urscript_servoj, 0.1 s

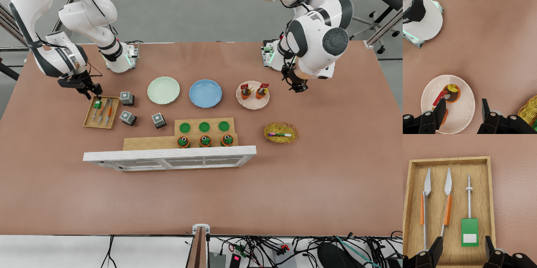R joints 17 -8 -23 -167 127 181 -128, 289 -616 65, 35 0 -94, -9 -100 -3, 62. L joints 64 -64 -69 -137 -44 83 -96, 328 421 242, -29 12 -95, 83 53 -19, 54. Camera 823 26 935, -33 -2 -94, 0 100 -2
servoj([0.2978, -0.1413, -0.4097, -2.9135, 2.2205, 3.1594, -2.2341]) # right
rq_move(76) # right
servoj([1.1205, -1.1172, -1.2022, -2.3923, -0.7634, 1.4500, -1.6837]) # left
rq_move(99) # left

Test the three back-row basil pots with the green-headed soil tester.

servoj([0.2954, -0.1503, -0.4011, -2.9170, 2.2415, 3.2040, -2.2500]) # right
